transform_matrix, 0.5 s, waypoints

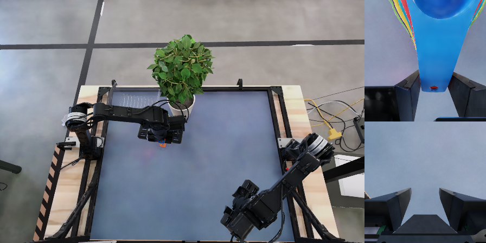R -214 -155 107, 22 25 -94, 81 -59 3, 46. L 47 129 84, 2 -1 -100, -14 -99 1, 31. Camera -292 27 1025, 42 1 -91, 1 -100 -1
right matrix: 0.545 0.810 0.216 -0.214 0.771 -0.586 0.249 -0.155 0.328 0.031 -0.944 0.107; gripper: 0.046
left matrix: 0.991 -0.135 0.017 0.047 -0.135 -0.991 -0.013 0.129 0.018 0.011 -1.000 0.084; gripper: 0.031

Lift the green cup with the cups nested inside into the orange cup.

right matrix: 0.546 0.810 0.216 -0.214 0.771 -0.586 0.247 -0.155 0.327 0.032 -0.944 0.107
left matrix: 0.990 -0.143 0.018 0.047 -0.142 -0.990 -0.016 0.129 0.020 0.013 -1.000 0.055; gripper: 0.000
